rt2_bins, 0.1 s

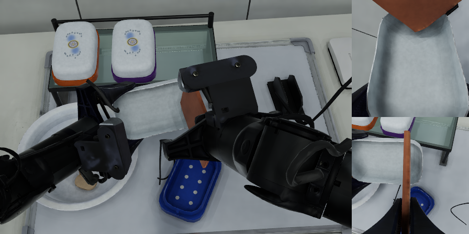R 275 -40 259, 61 22 -76, 27 -96 -6, 6. L 342 65 191, 68 -64 -36, -55 -13 -82, 77. Camera 2 7 729, 52 -2 -85, -5 -100 -1

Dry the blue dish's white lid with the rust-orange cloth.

0 130 128 128 128 128 128 255 128 128 128 128 128 128 86
